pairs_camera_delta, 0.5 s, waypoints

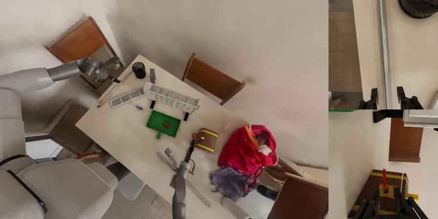R 183 204 791, 43 -77 47, 5 -49 -87, 22. L -340 -214 898, 19 1 98, 80 57 -16, 30. Camera 871, 0 -27 -96

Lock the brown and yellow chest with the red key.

R: position x=+12 y=-19 z=+14 rotation rx=-0.8 ry=+2.6 rz=-0.8 grip=-1 | L: grip=-1
